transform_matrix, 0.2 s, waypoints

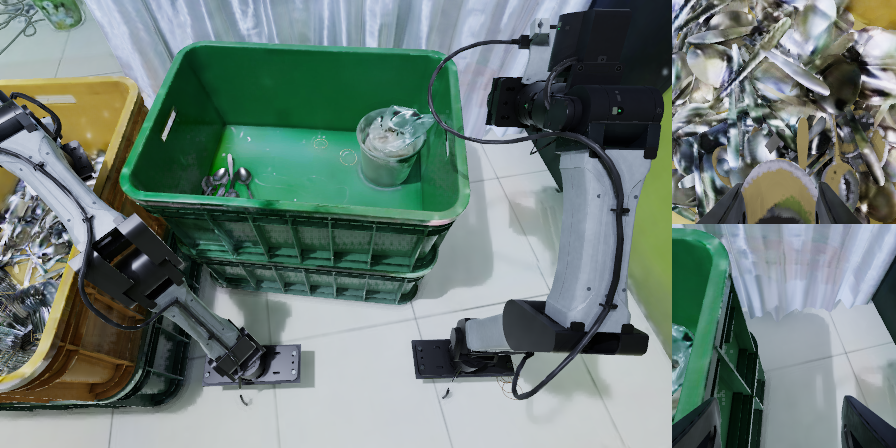R 330 -253 522, 78 -6 -62, -8 -100 0, 59. L 314 547 370, 33 31 -89, 55 -83 -9, 35. Camera -120 33 941, 48 0 -87, -3 -100 -2
right matrix: 0.620 -0.078 0.781 0.330 -0.047 -0.997 -0.063 -0.253 0.783 0.003 -0.622 0.522; gripper: 0.059
left matrix: 0.766 0.553 0.328 0.314 0.464 -0.828 0.313 0.547 0.445 -0.088 -0.891 0.370; gripper: 0.035

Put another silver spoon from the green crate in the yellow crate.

right matrix: 0.619 -0.078 0.781 0.330 -0.047 -0.997 -0.063 -0.253 0.784 0.002 -0.621 0.522; gripper: 0.060
left matrix: 0.721 0.643 0.260 0.322 0.589 -0.765 0.259 0.549 0.366 -0.033 -0.930 0.320; gripper: 0.000
